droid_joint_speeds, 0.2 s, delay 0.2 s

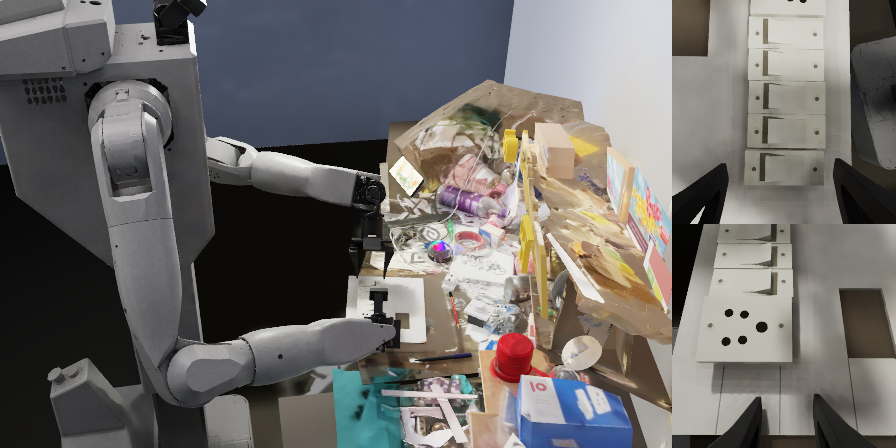R joints -4 -37 27 89 0 -12 55, 495 -157 17, 18 71 -69, 97 -24 1, 31. L joints 20 22 -36 -85 -29 15 80, 519 30 52, -12 -49 -86, -98 22 1, 65. Torso joints -203. Base. Camera 136 -1534 1307, 15 81 -56, 98 -18 0

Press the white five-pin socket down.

[0.00, -0.01, 0.00, 0.14, 0.01, -0.16, 0.00, 0.66, -0.02, -0.07, 0.10, 0.03, 0.08, 0.43, -0.33, 0.27, 0.000, 0.000, 0.000, 0.00]
